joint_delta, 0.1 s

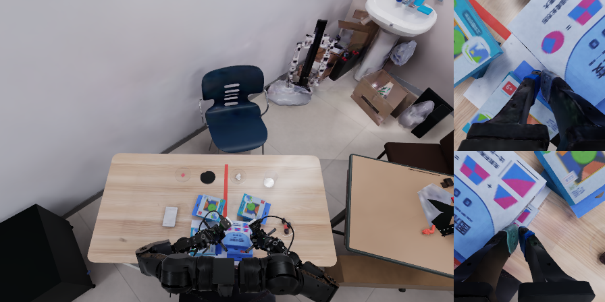R joints -16 54 -30 120 36 -8 -40, 193 -107 129, 42 37 -83, 60 -80 -5, 0. L joints -24 -42 71 117 -33 19 54, 205 29 128, 35 -36 -86, -77 -64 -5, 0. Camera -87 3 1370, 50 1 -86, 1 -100 0

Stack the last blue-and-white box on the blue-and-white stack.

R441533510504509521573500 L556543513509555518495500
